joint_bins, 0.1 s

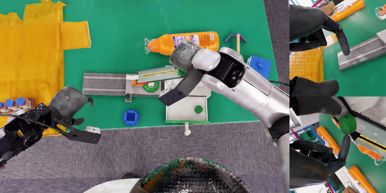R joints -58 -20 60 -92 42 62 7, 431 -118 195, 12 -19 -97, 69 72 -6, 35, tips 26 122 120, 34 127 152, 23 95 76, -2 102 77, -25 106 74. L joints -20 50 -45 -115 -32 -28 9, 309 205 133, 0 -16 -99, -85 52 -9, 45, tips 48 -119 121, 49 -137 149, 20 -97 66, 0 -104 68, -17 -108 66. Camera 145 9 985, 24 0 -97, -1 -100 0

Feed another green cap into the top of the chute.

122 125 130 125 112 130 137 100 128 128 128 128 128 128 128 128 128 128 128 128 128 128 128 128 128 128 128 128 128 128 126 128 128 128 128 128 128 128 128 128 128 128 128 128 128 128
